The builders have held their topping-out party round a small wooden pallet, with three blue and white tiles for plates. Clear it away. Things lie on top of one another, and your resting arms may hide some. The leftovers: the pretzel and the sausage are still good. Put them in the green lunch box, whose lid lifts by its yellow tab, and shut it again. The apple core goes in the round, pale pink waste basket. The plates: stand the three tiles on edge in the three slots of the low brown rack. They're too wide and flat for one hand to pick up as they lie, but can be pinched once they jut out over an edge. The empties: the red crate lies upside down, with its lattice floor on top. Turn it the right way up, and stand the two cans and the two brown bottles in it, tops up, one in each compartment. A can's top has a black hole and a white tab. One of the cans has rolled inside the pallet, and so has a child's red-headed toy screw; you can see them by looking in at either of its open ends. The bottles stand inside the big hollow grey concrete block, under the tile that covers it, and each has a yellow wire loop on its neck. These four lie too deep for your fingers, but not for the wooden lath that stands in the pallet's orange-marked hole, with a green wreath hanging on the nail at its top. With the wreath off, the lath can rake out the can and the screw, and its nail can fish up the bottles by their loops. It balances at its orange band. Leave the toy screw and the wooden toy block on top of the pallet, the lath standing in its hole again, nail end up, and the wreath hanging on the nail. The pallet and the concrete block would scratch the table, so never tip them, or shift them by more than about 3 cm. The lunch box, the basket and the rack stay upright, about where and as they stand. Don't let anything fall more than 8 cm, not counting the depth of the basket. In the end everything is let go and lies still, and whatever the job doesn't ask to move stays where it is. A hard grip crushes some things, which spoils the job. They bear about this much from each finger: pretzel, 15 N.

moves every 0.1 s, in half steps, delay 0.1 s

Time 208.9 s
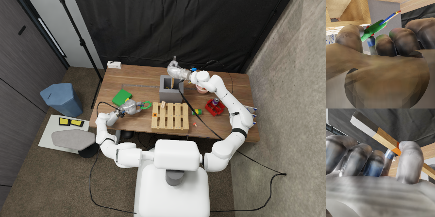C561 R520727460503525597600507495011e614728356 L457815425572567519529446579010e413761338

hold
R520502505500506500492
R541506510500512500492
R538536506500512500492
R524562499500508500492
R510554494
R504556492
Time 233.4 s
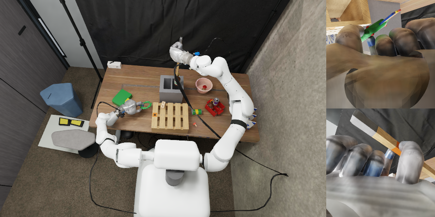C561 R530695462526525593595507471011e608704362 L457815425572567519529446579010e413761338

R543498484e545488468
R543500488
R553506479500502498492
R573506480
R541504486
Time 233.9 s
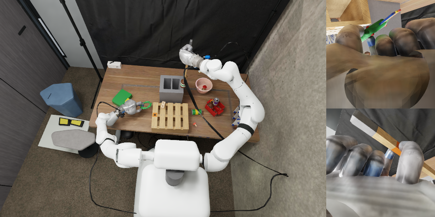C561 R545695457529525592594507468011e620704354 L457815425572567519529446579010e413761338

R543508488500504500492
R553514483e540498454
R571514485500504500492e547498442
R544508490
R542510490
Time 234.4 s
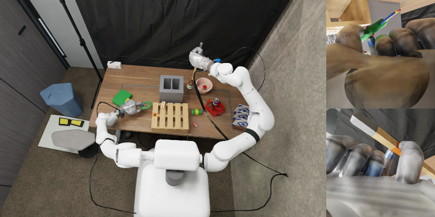C561 R558697455533525591593507465011e628704343 L457815425572567519529446579010e413761338

R553514487500500500492
R576516488500504500492
R542512490
R542514490500502500492
R553516487
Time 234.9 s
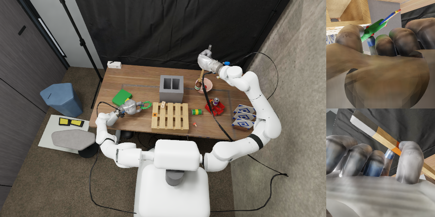C561 R570700452533525591593507465011e634705333 L457815425572567519529446579010e413761338

R574518488500504500492
R544512492
R542514492
R554516489500502500492e512512461
R576520488e512512453
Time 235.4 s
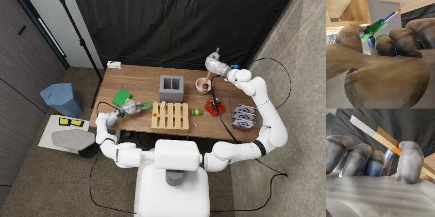C561 R587704449535524590592507462011e638706322 L457815425572567519529446579010e413761338

R544514490
R548514492500504500492
R555518487
R571524485498506500492
R544516490
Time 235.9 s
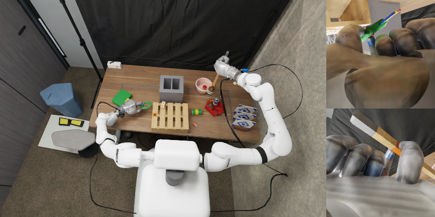C561 R600708446538525589591507459011e640709313 L457815425572567519529446579010e413761338

R541518488500504500492
R553524481500506500492e501536472
R567534477500508502492e501560478
R559540475500508502492
R553546471498510504492
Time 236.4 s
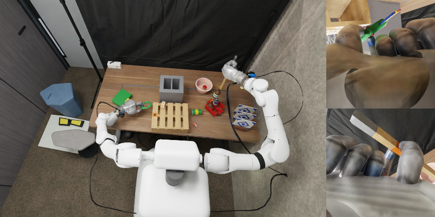C561 R613714443543524587589507454011e640719308 L457815425572567519529446579010e413761338

R543544474500508502492e494580492
R533550476500508500492e491580488
R519554479500506502492
R513550481500504502492
R507532488
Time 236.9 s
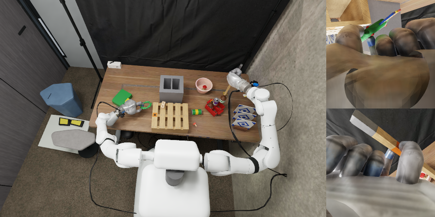C561 R623727437549525583585507448011e638736304 L457815425572567519529446579010e413761338

R502526492
R502526494500502500492
R502532494
R502524494
R500518496
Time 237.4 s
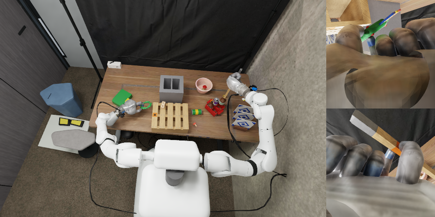C561 R624733436550525583584507446011e637741301 L457815425572567519529446579010e413761338

R496516498
R496516498
R496518498
R496518498
R496510498
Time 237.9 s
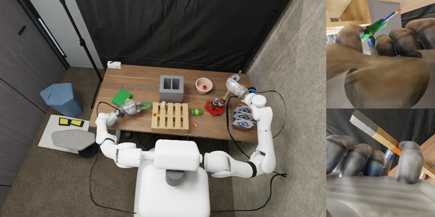C561 R624737436551525583584507446011e637743300 L457815425572567519529446579010e413761338

R496504498
hold
hold
hold
hold
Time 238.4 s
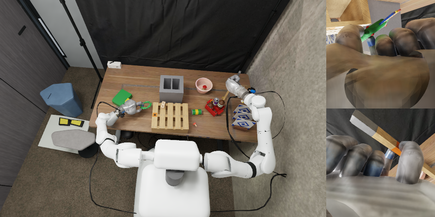C561 R623737436550525583584507447011e636743300 L457815425572567519529446579010e413761338

hold
hold
R496506500
R494512502
R494516502500502500492
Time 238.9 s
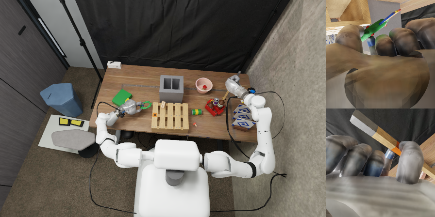C561 R623738436550525583584507447011e636744299 L457815425572567519529446579010e413761338

R496516500
R498516500
R500518500
R500514500
R504508500
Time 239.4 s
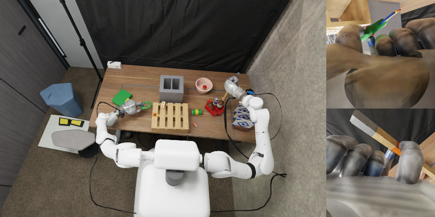C561 R622741436551525582584507446011e636745299 L457815425572567519529446579010e413761338

R510502500
R516504497
R520504497
R520504499
R516502499
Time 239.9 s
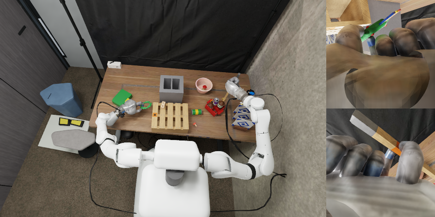C561 R625742436550525583584507446011e636746297 L457815425572567519529446579010e413761338

R508508500
R504512500
R502518500
R500518500
R500518500
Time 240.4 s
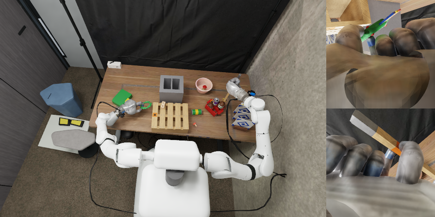C561 R626744436551525583584507446011e635747296 L457815425572567519529446579010e413761338

R498518500
R496518500
R496518500
R498516500
R498518500
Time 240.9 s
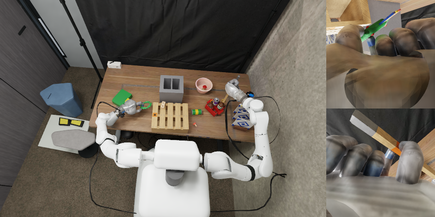C561 R626748436551525583584508446011e634748295 L457815425572567519529446579010e413761338

R496518500
R496518500
R496516500
R498518502
R496518502
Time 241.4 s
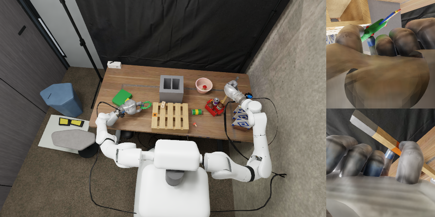C561 R625751436551525583584507446011e634750294 L457815425572567519529446579010e413761338

R498516500
R500514500
R500516500
R500520500
R500522500
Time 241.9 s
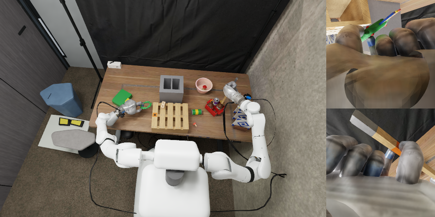C561 R624755436551524583584508446011e633751293 L457815425572567519529446579010e413761338

R502516500
R502512498e504494494
R502506500
R504504500
R504504500
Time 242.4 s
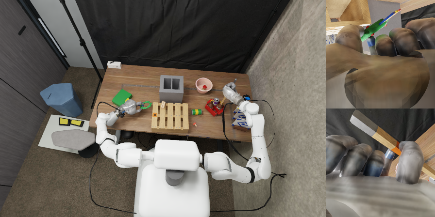C561 R624756436550525583584508446011e633751292 L457815425572567519529446579010e413761338

R502504500
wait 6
R494500490
R487500483
R476494469
R470490459
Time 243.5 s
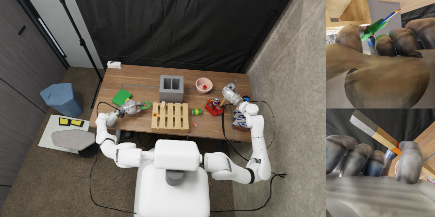C561 R623757433551525582584507446011e633751292 L457815425572567519529446579010e413761338

R472444467500502500492
R477400481498502502492
R465416484496510506492
R451468474493518512492
R447502475491512512492e499500526
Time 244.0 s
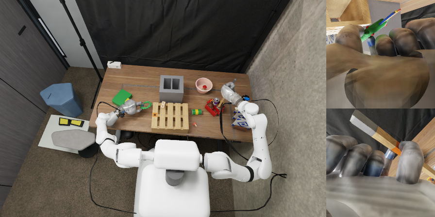C561 R612747424555536575578510439011e634750296 L457815425572567519529446579010e413761338

R447504479491512512492e507484518
R453516474487518513492
R453520478486514511492
R451516480489514513492e516464503
R445520475487518515492e518456497
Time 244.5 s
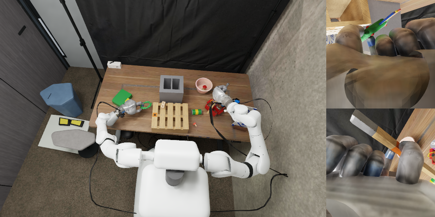C561 R599751418558552562567512427011e635747301 L457815425572567519529446579010e413761338

R449528472485514513492
R447530475485512513492
R443526473485516515492
R445524475487514515492
R445524475487514515492
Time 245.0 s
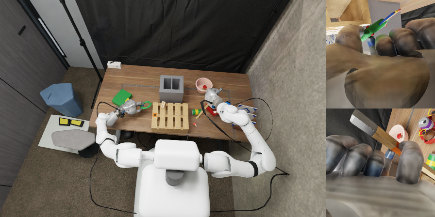C561 R587757411558567547556510418011e637740303 L457815425572567519529446579010e413761338

R441526471485516515492
R443522473489512513492
R449536478491510512492e495506524
R453550478489510513492
R467536486492504508492
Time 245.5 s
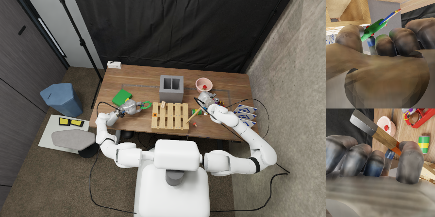C561 R575766405554578531543506410011e637738306 L457815425572567519529446579010e413761338

R498536502
R525544517
R541558518
R547558520
R537550512
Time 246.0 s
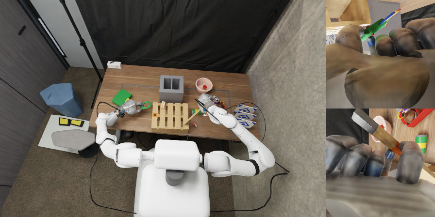C561 R582776410553578532543507410011e636743302 L457815425572567519529446579010e413761338

R535552512
R537558516
R533554512e491526484
R528556509e489526486
R529562513
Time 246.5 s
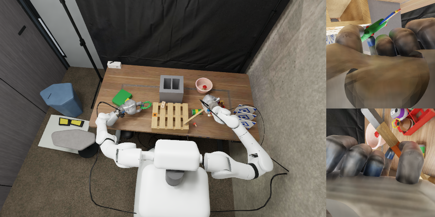C561 R591788415553578532543507410011e635747298 L457815425572567519529446579010e413761338

R526560509
R522564507
R520570507
R518564503
R514566501
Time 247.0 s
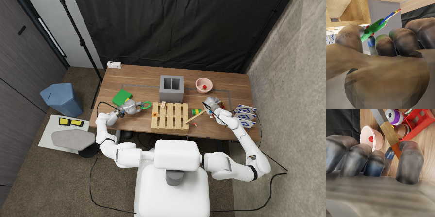C561 R596801417553579531543506410011e633751296 L457815425572567519529446579010e413761338

R512566503
R510564502
R504540498
R500532498
R500530502
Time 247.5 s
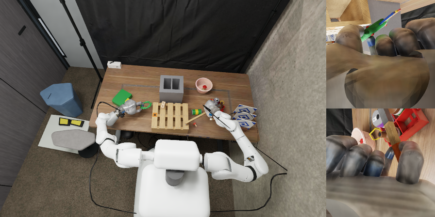C561 R599813418553579531543506410011e632754295 L457815425572567519529446579010e413761338

R502532500
R500526500
R500522500
R500520500
R500518500
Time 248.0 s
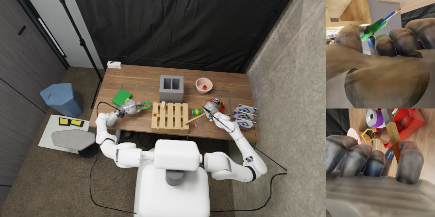C561 R599818419553579531543506410011e631755295 L457815425572567519529446579010e413761338

R500516500
R500516500
R498512500
R498506500
hold
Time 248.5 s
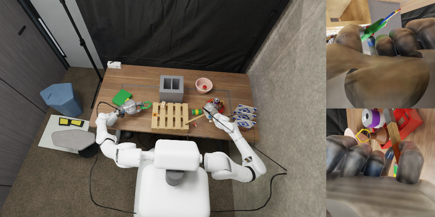C561 R600821419553579530543506410011e631756295 L457815425572567519529446579010e413761338

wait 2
R498476500
R500454500
R474428503500502508492
R448418501497506518492
R428436503497506522492
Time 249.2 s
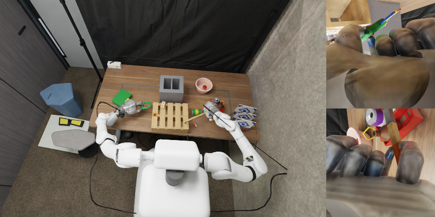C561 R593809417546585526540506409011e630756296 L457815425572567519529446579010e413761338

R428460507499506522492
R428480501497506524492
R428484499495506524492
R426482500495506524492
R426482500495506524492
